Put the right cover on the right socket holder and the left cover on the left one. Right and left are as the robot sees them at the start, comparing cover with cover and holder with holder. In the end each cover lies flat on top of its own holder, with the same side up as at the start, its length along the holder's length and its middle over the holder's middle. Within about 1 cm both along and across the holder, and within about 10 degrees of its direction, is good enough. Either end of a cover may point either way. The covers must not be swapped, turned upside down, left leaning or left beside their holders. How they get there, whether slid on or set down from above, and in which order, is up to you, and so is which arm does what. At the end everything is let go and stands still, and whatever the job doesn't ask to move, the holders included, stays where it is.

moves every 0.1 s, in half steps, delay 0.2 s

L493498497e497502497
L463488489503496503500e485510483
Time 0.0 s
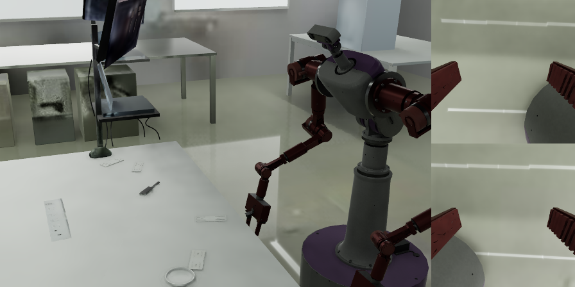C520 R545813800479597488462503592092e634699846 L633809627475596490463500593092e727692657 E500542

L429474479505492509500e472520467
L395456472508492512500e458528450
L369440466510492513500e443532433
L348422464511490515500e428532418
L335400464515492517500e415530407
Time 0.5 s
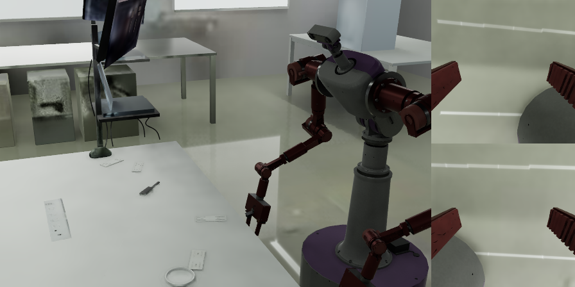C520 R545813800479597488461503592092e634699846 L614802622470595494458492591092e718696648 E500542

L329380469517494516500e402522397
L330360471516496513500e391512386
L342342478517500511500e385496379
L360326483516502509500e385478375
L383316489513506505500e383460374
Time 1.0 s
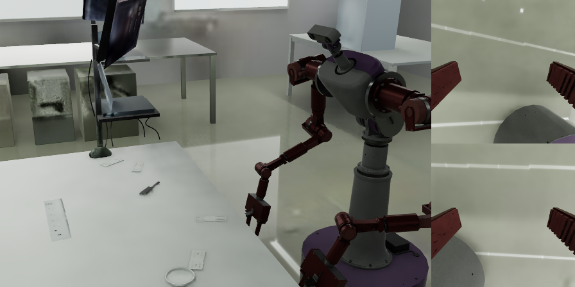C520 R545813799479597488461503592092e634699846 L576774616459591505456475586092e697700625 E500542

L411312491511508500500e387442375
L440314493509508495500e394424379
L469318491504508491500e405408385
L498326488498508488500e419396393
L523336481495508485500e434388403
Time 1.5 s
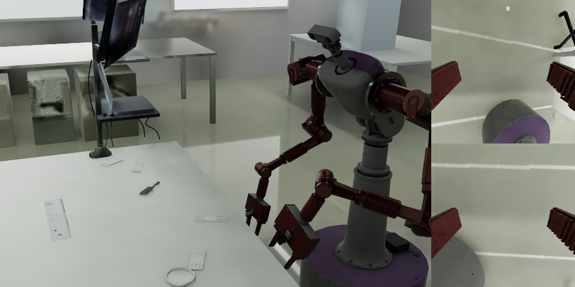C520 R545813799479597488461503592092e634699846 L553727615461590518460466585092e669687593 E500542

L545348475492506482500e449382414
L560358471489502480500e464380425
L574372468487500479500e479384435
L581386466486498481500e494390446
L584398465486496481500e506400455
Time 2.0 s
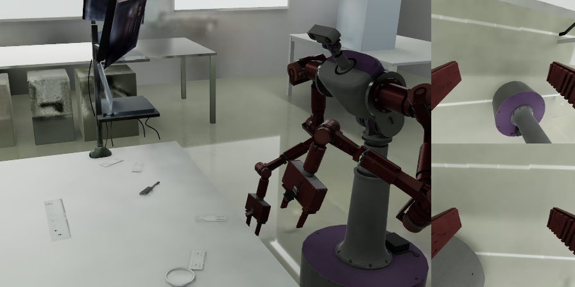C520 R545813800479597488462503592092e634699846 L565685609481597513460480589092e654656569 E500543

L581410466487496484500e510412465
L577424471489496485500e516424472
L569438474490496487500e517436479
L556450480491496490500e517450485
L540464486494496493500e513466490
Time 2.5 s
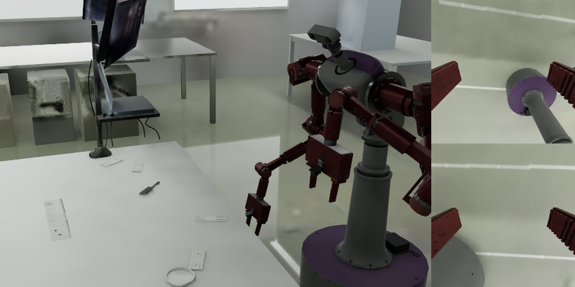C520 R545813800479597488462503592092e634699846 L584665602495600502456496590092e655636560 E500543

L523478492e507480494
L510490497e503492497
L504498500
hold
hold
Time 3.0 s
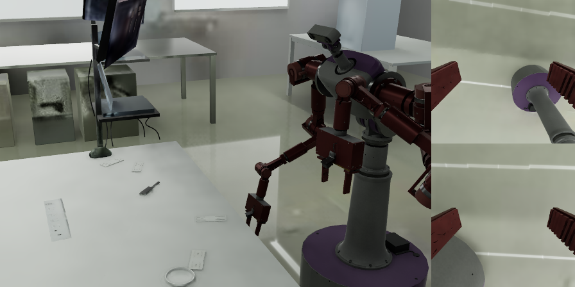C520 R545813800479597488462503592092e634699846 L592659599499600498454501589092e658629558 E500543

hold
R500500511e500498506
R496498542503502499500e498494521
R490494587506506496500e494488541
R482486629508510497500e489480563
R475474665510512496500e487470583
R469456691512512496500e483458599
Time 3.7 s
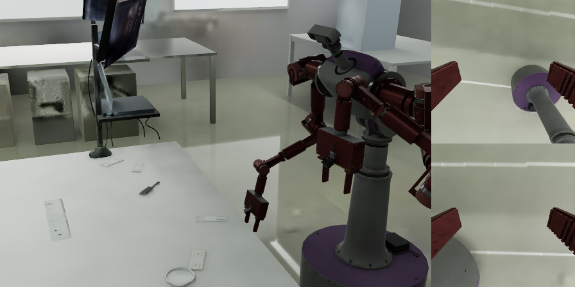C520 R543811816480598492466501594092e633696855 L592659599499600498454501589092e658629558 E500543

R456434707513512499500e478444612
R447408714513510499500e470430620
R433378710513508501500e462416623
R419350696512504503500e454398622
R406324671511500505500e443384617
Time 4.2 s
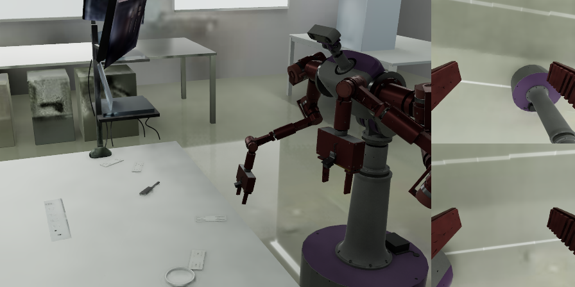C520 R532794864482598504475492596092e627683880 L592659599499600498454501589092e658629558 E500543

R396302637510494506500e434370609
R388286592508488506500e422358595
R387278544507482505500e410350577
R388278495505474504500e403344557
R397288445504468500500e392344536
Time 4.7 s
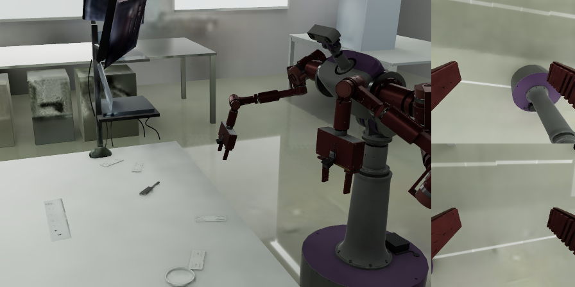C520 R506744899477597510472483594092e610651907 L592659599499600498454501589092e658629558 E500543

R413302402503464497500e386350514
R431322366502460494500e386356494
R457348340502456490500e385366475
R481372324501454487500e387382458
R502396320502456486500e393396445
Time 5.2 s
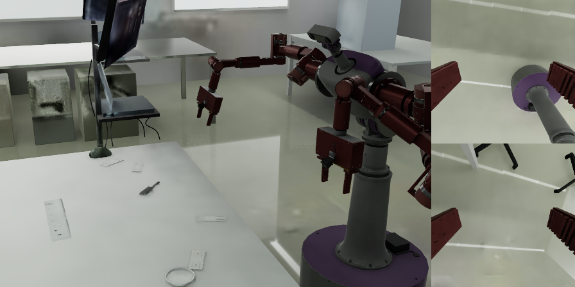C520 R483691877476597505444482581092e583612913 L591659600499600498454501589092e657629558 E500543

R523418326503456482500e398410437
R540438337503458482500e409426433
R549454358503464482500e423440434
R551466380502468484500e434454439
R548476405503474486500e450466447
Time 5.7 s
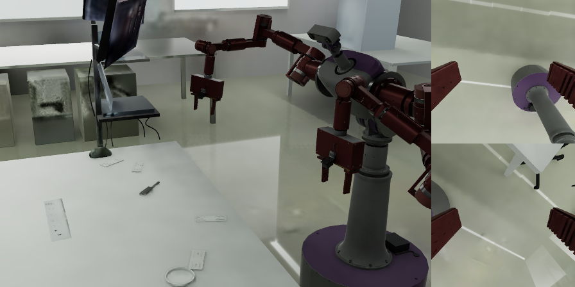C520 R488666828492600498414494550092e556587898 L592659599499600498454501589092e658629558 E500543

R538484433502480490500e464478461
R523492464500488494500e479488476
R509498489e491496490
hold
hold
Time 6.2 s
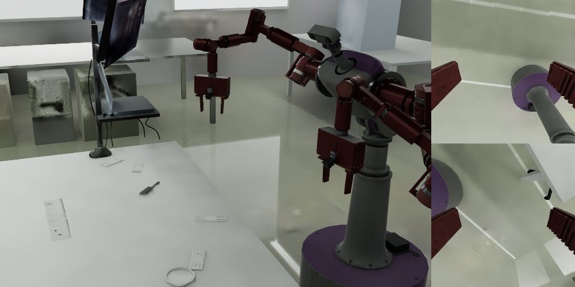C520 R495662812499600499407500536092e546581888 L592659599499600498454501589092e658629558 E500543

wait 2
B504498501
B509496502
B513494503
B517493503
B518492504
B518492504
B518492505
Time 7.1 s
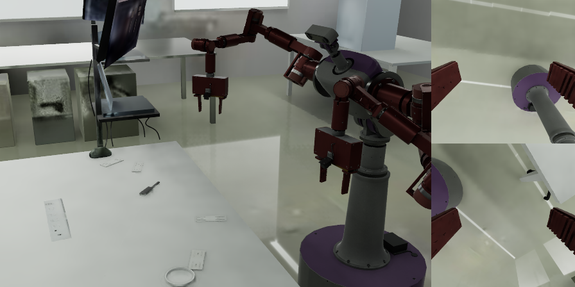C520 R492662812500600499407500536092e542581888 L589659599499600498454501589092e656629558 E500543

B518491505
B518491505
B519491505
B519491504
B519492504
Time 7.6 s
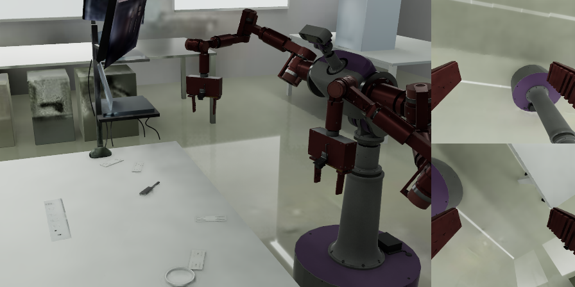C520 R486662810500600499406500535092e535581887 L585659598499600498453501588092e652629558 E500543

B519492504
B518492505
B518491505
B518491505
B518491505
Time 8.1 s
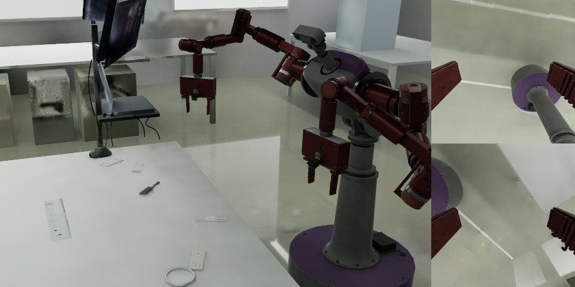C520 R478662808500600499406500534092e527581885 L580659597499600498452501588092e647629558 E500543

B519491505
B519492505
B519492505
B518492505
B518491504
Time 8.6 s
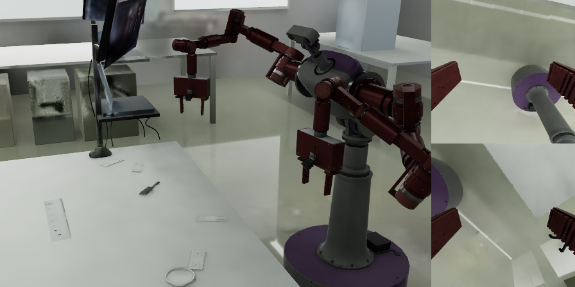C520 R471662806500600499405500532092e519581884 L575659596499600498451501587092e643629558 E500543

B518491504
B518491504
B519491505
B519492505
B519492505
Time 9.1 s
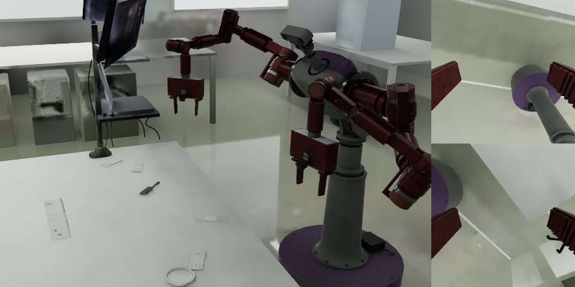C520 R464662804500600499405500532092e511581882 L571659596499600498450501586092e639629558 E500543

B518492505
B518491505
B518491504
B518491504
B518491504
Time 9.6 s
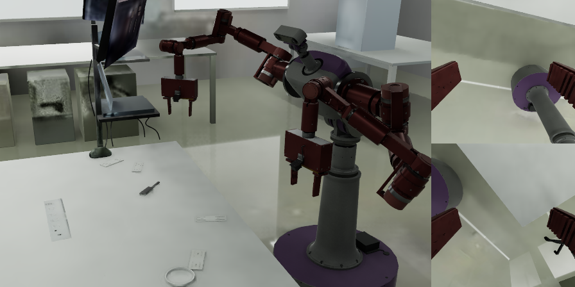C520 R458662802500600499405500530092e504581881 L567659595499600498449501586092e635629557 E500543

B518491505
B518491505
B519492505
B519492505
B519492505
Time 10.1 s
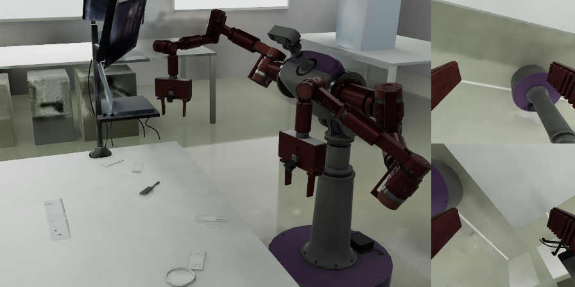C520 R451662800500600499404500529092e497581879 L562659594499600498448501585092e631629557 E500543

B519491505
B518491505
B518491504
B518491504
B518491504
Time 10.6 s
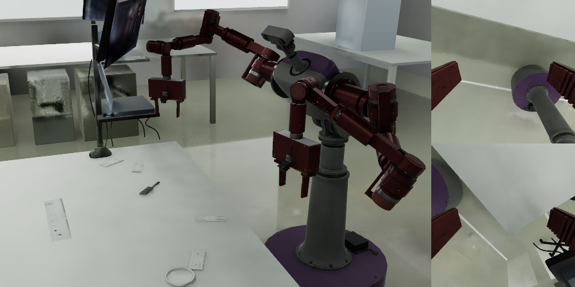C520 R444662797500600499404500528092e488581877 L557659593499600498447501585092e626629557 E500543

B518492505
B518492505
B518492505
B514493503
B510495502
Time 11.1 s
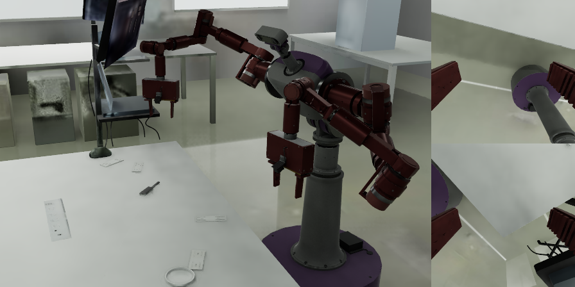C520 R437662795500600499404500527092e481581875 L553659591499600498446501584092e623629557 E500543

B506497501
hold
hold
hold
hold
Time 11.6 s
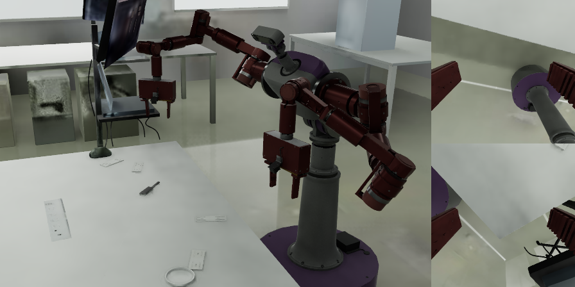C520 R434662794500600499404500527092e478581875 L551659591499600498446501584092e620629556 E500543

L492504503501498498500e488498501
L469516508505492496500e476496503
L441532514513484493500e461492505
L418546518515476492500e446488508
L400562517516468491500e435484511
L385576511513460489500e424482516
L378586499508454489500e416478521
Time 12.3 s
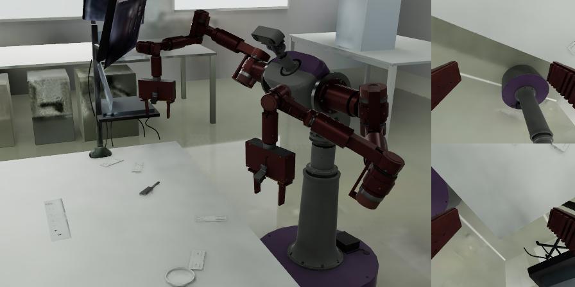C520 R434662794500600499404500527092e477581874 L537667593504600507433497574092e612626558 E500543

L377592484502452492500e415476527
L380594466497452494500e416474530
L388588447490452497500e420474535
L400576433484454500500e428476534
L415562425482460504500e437478532
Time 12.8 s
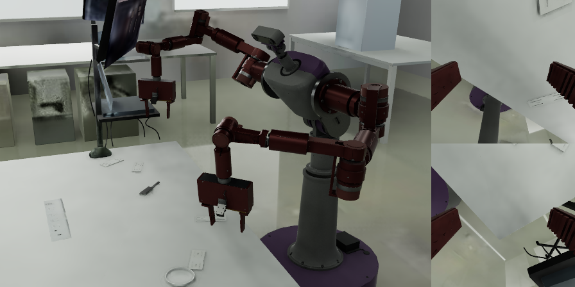C520 R434662794500600499404500527092e477581874 L506691588506599513408501538092e591621564 E500543

L430544427484466505500e450480530
L449526439486474504500e462486525
L471512462489486503500e476492515
L490504485e493498505
hold
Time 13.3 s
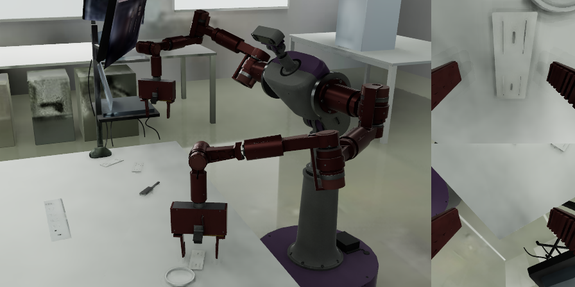C520 R434662794500600499404500527092e477581874 L487704570501600500400501506092e577616571 E500543

hold
hold
hold
L499504502500500500463
L499506502500500500463
L499506502500500500484
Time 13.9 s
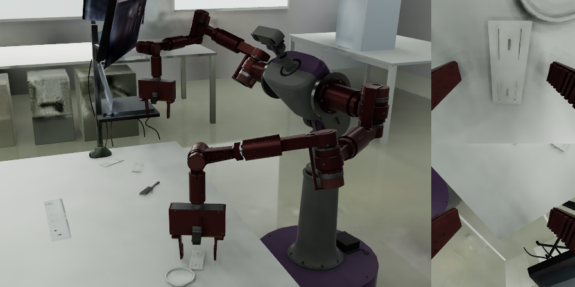C520 R434662794500600499404500527092e477581874 L487704570500600499400501506082e576616572 E500543

L499504502
L500504500
L500506500
L499506502
L499506502
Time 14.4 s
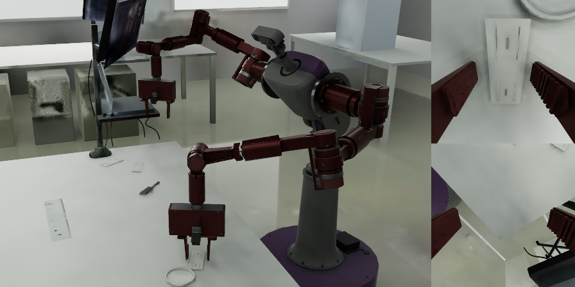C520 R434662794500600499404500527092e477581874 L486705571500600499400500506056e576616572 E500542

L499506502
L500506500
L500504500
hold
hold
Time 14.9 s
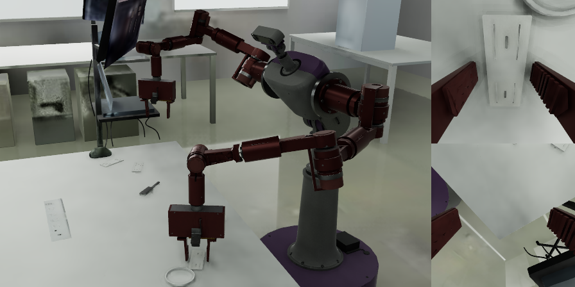C520 R434662794500600499404500527092e477581874 L486706571500600499400500506055e576617572 E500542

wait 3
L500508500
L500512500
L500508500
L500502500500502500471
L500502500500502500472
L500498500501500498489
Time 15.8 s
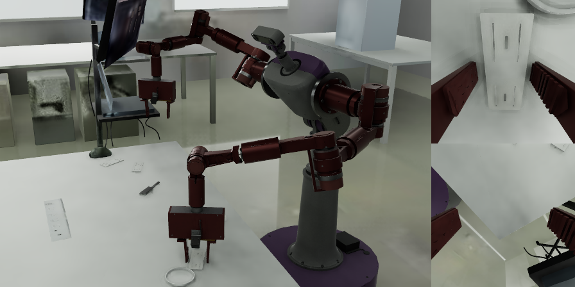C520 R434662794500600499404500527092e477581874 L486707571500600499400500506038e576617572 E500542

L501500503501500498490
L499498502500500500490
L500488500
L501478498
L500472500
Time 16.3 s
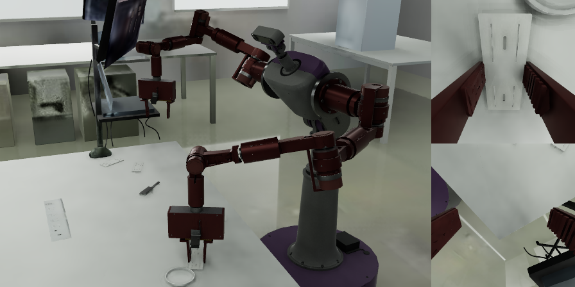C520 R434662794500600499404500527092e477581874 L486707571501600499400501507038e575617573 E500542

L500472500
L500484500
L500496500
hold
hold
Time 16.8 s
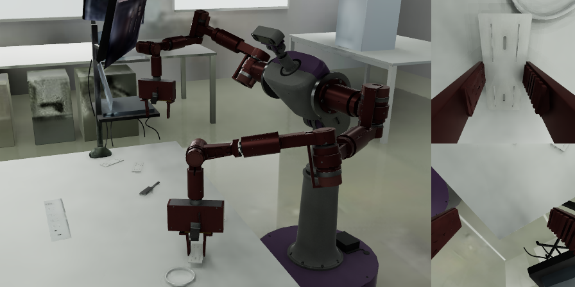C520 R434662794500600499404500527092e477581874 L486701571500600499400501507038e575614572 E500542

L499500506500506500490e500500500
L499500527500522500490e500498500
L499498554500542500490e497494501
L501498575500558500490e496492503
L503498592500570500490e494490503
L511498603500580500490e494488503
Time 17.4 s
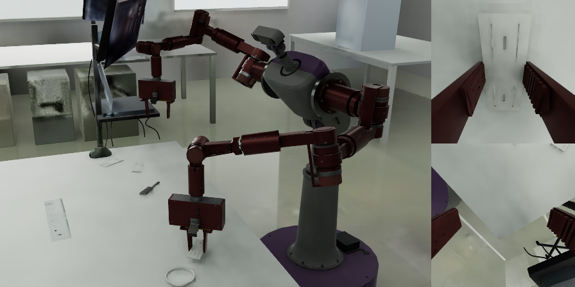C520 R434662794500600499404500527092e477581874 L486701581501600499406501535038e575613572 E500543

L519496610500586500490e494488503
L526496609500586500490e494488503
L530498602500584500490e493488505
L534498590500576500490e495488504
L532498576500564500490e495490504
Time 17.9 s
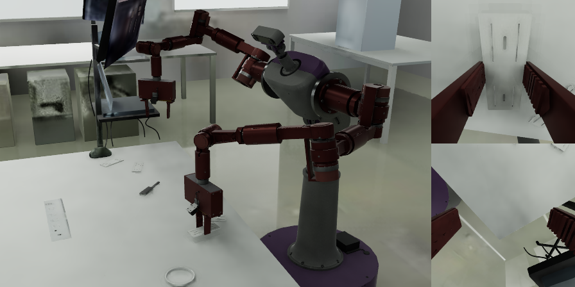C520 R434662794500600499404500527092e477581874 L491700610500600500460500591038e574611574 E500543

L527500555500548500490e496492503
L517500532500528500490e499496502
L505500512500510500490e500498500
hold
hold
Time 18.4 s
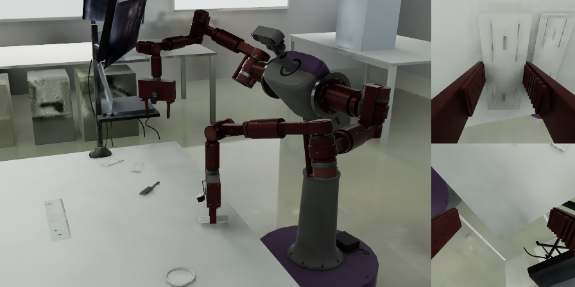C520 R434662794500600499404500527092e477581874 L497700622500600500495500600038e573609574 E500543

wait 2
L499504511
L499506520
L498506524
L498504524
L497504523
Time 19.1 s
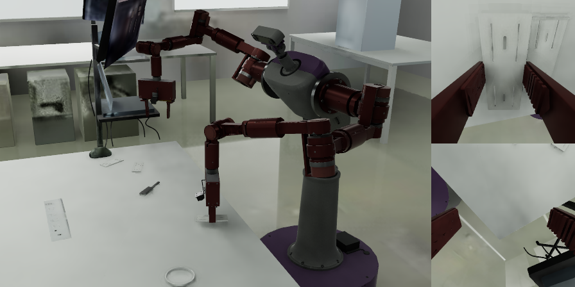C520 R434662794500600499404500527092e477581874 L496700624500600500496500600038e571609575 E500543

L497506523
L498508526
L498506526
L498506524
L498508521
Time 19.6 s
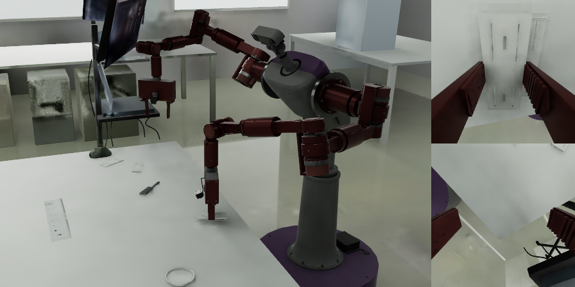C520 R434662794500600499404500527092e477581874 L496701631500600500496500600038e568609578 E500543

L498506512
L500510509
L500514509
L501514507
L500514504
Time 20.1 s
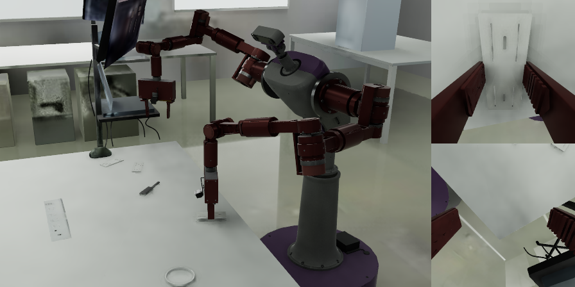C520 R434662794500600499404500527092e477581874 L495704635500600500496500600038e566610580 E500543

L499514502
L500508500
L500504500500498500518
L500502500500498500518
L500500500500500500507
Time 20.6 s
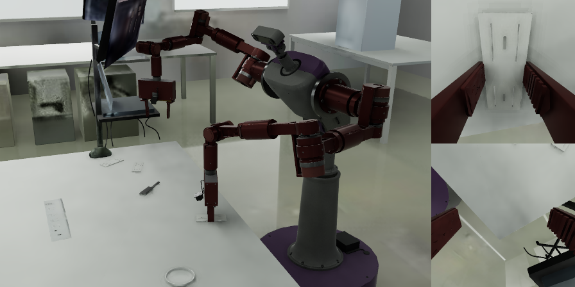C520 R434662794500600499404500527092e477581874 L495706636500600499495500600048e565611581 E500543

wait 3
L500490500
L500478500
L500472500500500500537
L500472500500500500537
L500484500500500500515
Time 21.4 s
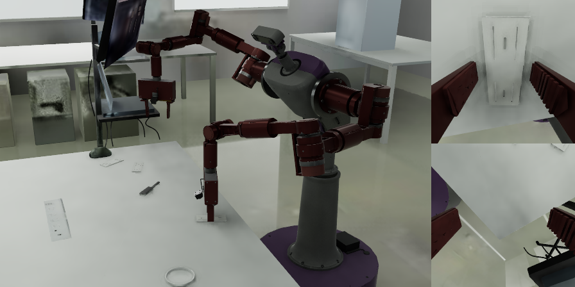C520 R434662794500600499404500527092e477581874 L495703636500600499495501600076e565610581 E500543

L500496500
hold
hold
L500456462500490500500e520478484
L506374395500472500500e557440456
L510356383500468500500e567434454
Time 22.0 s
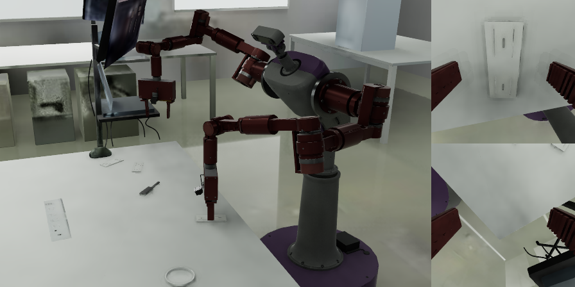C520 R434662794500600499404500527092e477581874 L496698634500600500493500600092e568607579 E500543

L505424439501484503500e537466477
L502482488
hold
hold
hold
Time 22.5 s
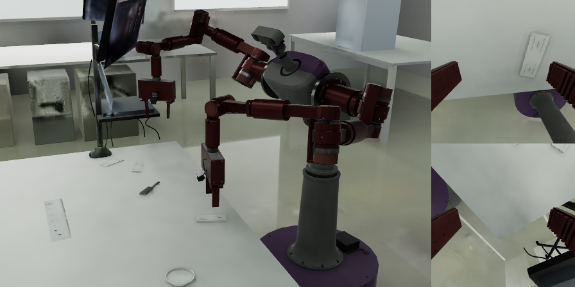C520 R434662793500600499404500526092e477580874 L497679618499600499479500598092e576598573 E500543

R493502496e495498493
R473508490501506498500e484496480
R450516480501512498500e469494461
R426524469501516498500e458496443
R410536461501518498500e446502426
R401548452501520498500e441512414
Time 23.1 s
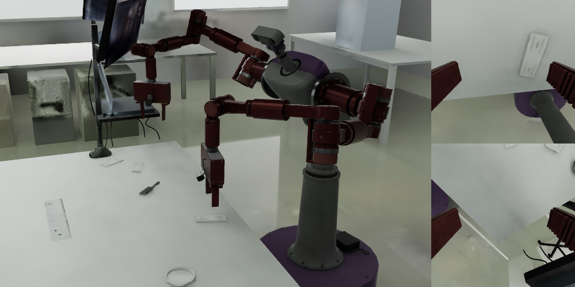C520 R427665791501600499405501532092e473580868 L497679618499600499479500598092e576598573 E500542

R397560447501520498500e438522404
R398572444503522499500e440532396
R405582441502522501500e445544394
R415588442500520500500e452552398
R427588446500518500500e461556403
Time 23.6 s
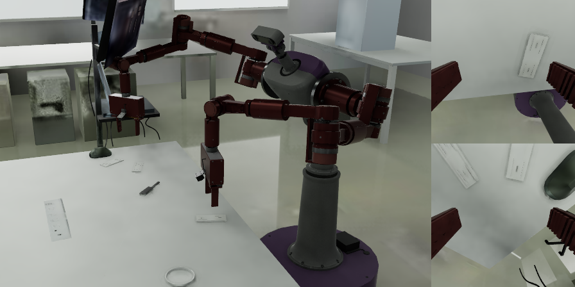C520 R398681777501600500415501552093e457586843 L496679618499600499480500598092e575598573 E500542

R442584451500516500500e471556414
R458574460500512500500e481552429
R473558470502508501500e489540449
R487534482502506501500e494524472
R497514494e498508492
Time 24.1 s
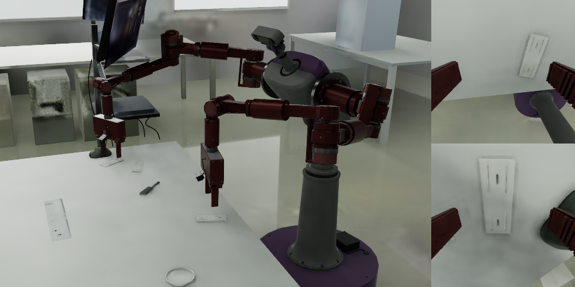C520 R383700767501600500422500562092e450598824 L496679618499600499479500598092e575598573 E500542

hold
hold
hold
hold
R502502501500500500463
R505504503500500500463
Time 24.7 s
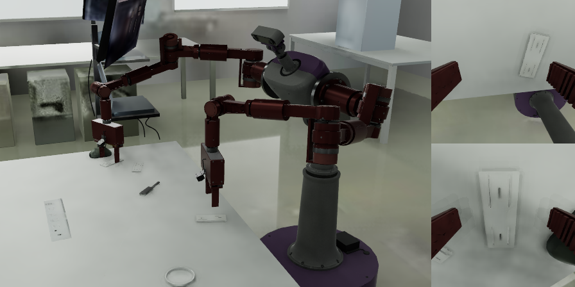C520 R382702765500600500423500564092e449601820 L497679618499600499479500598092e576598573 E500542

R506504506500500500484
R506504506
R504504505
R504504505
R505504503
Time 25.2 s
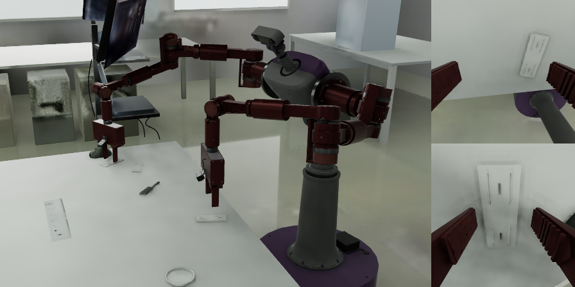C520 R383704766500600500423500564057e449601821 L497679618499600499479500598092e576598573 E500542

R504504502
R502504501
R500504500
R502506501
R502506501
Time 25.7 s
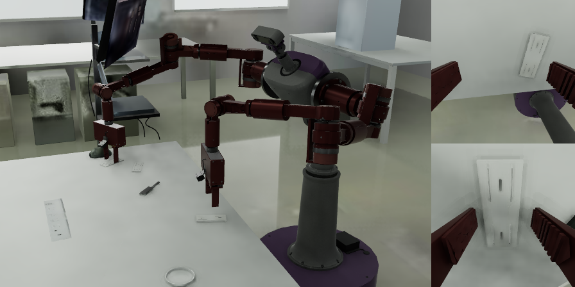C520 R384704766500600500423500564057e449601822 L497679618499600499479500598092e576598573 E500542

R502504501
R502504501
R502506501
R502506501
R502506501
